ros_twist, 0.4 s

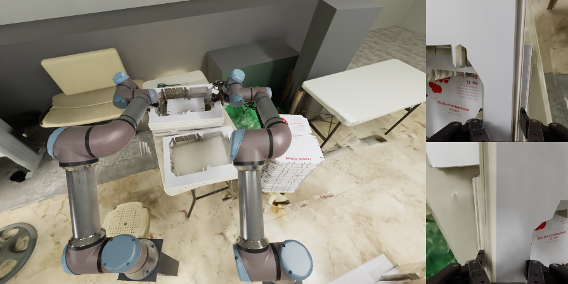R 892 -17 145, 28 37 -88, -12 93 35, 53. L 832 401 140, 20 -32 -92, -14 92 -35, 52. Camera -74 -39 958, 62 4 -79, 3 -100 -2

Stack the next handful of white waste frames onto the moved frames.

right_twist: {linear: {x: -0.048, y: -0.019, z: -0.004}, angular: {x: -0.01, y: 0.00, z: 0.04}}
right_gripper: {position: 0.013}
left_twist: {linear: {x: -0.055, y: -0.019, z: 0.000}, angular: {x: -0.01, y: -0.01, z: 0.02}}
left_gripper: {position: 0.012}
